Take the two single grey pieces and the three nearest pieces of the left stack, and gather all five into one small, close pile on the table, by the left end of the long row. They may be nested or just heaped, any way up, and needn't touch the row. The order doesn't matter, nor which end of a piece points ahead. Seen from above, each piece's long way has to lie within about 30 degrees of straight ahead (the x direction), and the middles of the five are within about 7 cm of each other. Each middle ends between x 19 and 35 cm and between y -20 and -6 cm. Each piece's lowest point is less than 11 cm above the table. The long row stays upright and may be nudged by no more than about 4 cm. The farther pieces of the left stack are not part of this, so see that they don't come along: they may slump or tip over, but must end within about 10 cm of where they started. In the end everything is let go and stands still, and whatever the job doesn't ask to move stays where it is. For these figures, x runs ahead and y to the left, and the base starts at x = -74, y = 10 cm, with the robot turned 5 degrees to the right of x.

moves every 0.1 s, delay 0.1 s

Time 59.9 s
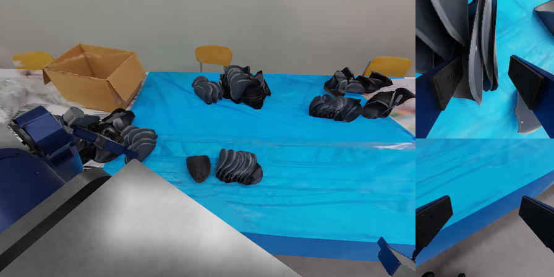C549 R657682289541567562583502444087e586634180 L411695397555581519572466440055e401621320 E535549

L502503501
L502503501
L501502500
L501501500501500500460
L500500500501500500460
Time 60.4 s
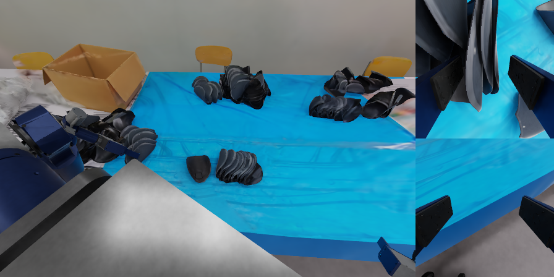C549 R657682289541567562583502444087e586634180 L413696398555581519572466440044e402621320 E535549

L500500500500500500466
L499500500500500500479
L499500501500500500485
L499500501500500500486
L499500501501500500486
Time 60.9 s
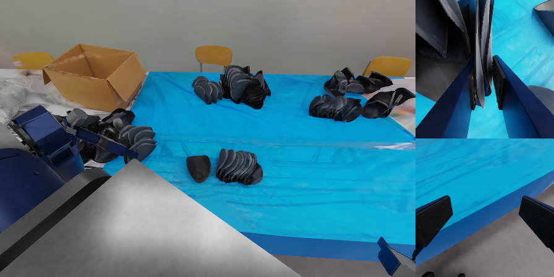C549 R657682289541567562583502444087e586634180 L414696397556581519571464440015e402621320 E535549

hold
hold
hold
hold
L500493504495500501490
L500486507489500502490
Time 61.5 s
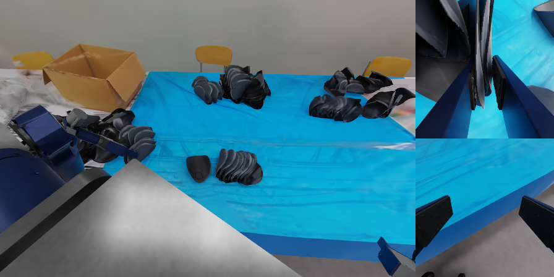C549 R657682289541567562583502444087e586634180 L413696397556581518572464441014e402620322 E535549

L500483509487500502490
L500483509488500501490
L498483506487499501490
L495484502485498502490
L494484501485498502490
